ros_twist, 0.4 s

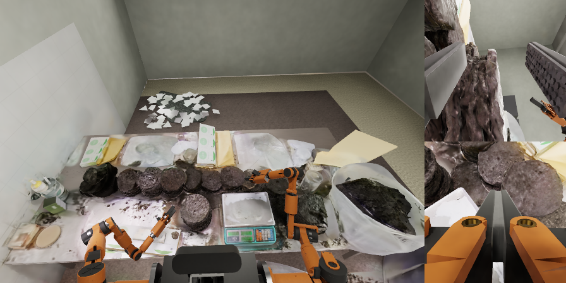R 598 -239 383, 40 50 -77, 79 -62 0, 0. L 490 257 216, 83 -56 2, -6 -5 100, 51. Camera -60 -20 1447, 69 0 -73, -3 -100 -3

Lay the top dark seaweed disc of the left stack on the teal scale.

right_twist: {linear: {x: 0.000, y: 0.000, z: 0.000}, angular: {x: 0.00, y: 0.00, z: 0.00}}
right_gripper: {position: 0.000}
left_twist: {linear: {x: -0.280, y: -0.052, z: 0.090}, angular: {x: -0.13, y: 0.14, z: -0.37}}
left_gripper: {position: 0.053}
